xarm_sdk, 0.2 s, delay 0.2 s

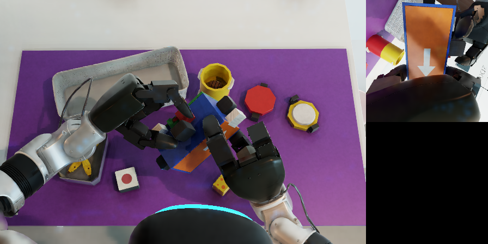R 280 -20 178, 80 58 -15, -20 49 85, 61, tips -32 46 137, -34 118 128, -56 41 57. L 261 40 210, -25 -91 -33, 68 -40 62, 40, tips 4 59 133, 6 106 136, 44 42 57. Camera 13 6 855, 37 4 -93, 8 -100 -1
right.set_servo_cartesian([279.6, -19.9, 178.1, 99.9, 30.3, 131.2])
right.set_gripper_position(555)
right.move_thumb(-32.0, 46.3, 136.8)
right.move_index(-34.5, 118.0, 128.4)
right.move_middle(-56.4, 40.5, 56.8)
left.set_servo_cartesian([260.8, 40.2, 210.0, 117.9, 45.8, 5.5])
left.set_gripper_position(359)
left.move_thumb(4.4, 58.5, 132.8)
left.move_index(5.8, 106.5, 135.7)
left.move_middle(43.5, 42.3, 57.2)

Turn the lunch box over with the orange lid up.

right.set_servo_cartesian([279.9, -19.5, 178.9, 99.9, 30.4, 131.2])
right.set_gripper_position(158)
right.move_index(-34.5, 118.2, 128.4)
left.set_servo_cartesian([260.0, 54.2, 218.5, 117.9, 45.8, 5.6])
left.set_gripper_position(422)
left.move_thumb(4.2, 59.1, 132.7)
left.move_index(5.7, 105.8, 135.6)
left.move_middle(43.5, 42.3, 57.1)
